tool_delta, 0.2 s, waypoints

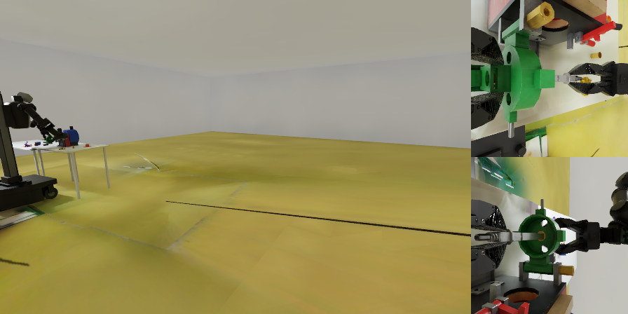R -2655 440 3240, -87 25 42, 44 0 90, 14. L -2801 437 3311, 63 71 -32, -44 0 -90, 38. Camera 562, 0 21 98, 100 0 0

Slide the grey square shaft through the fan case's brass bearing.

R503500507500500500486 L500500500500500500462
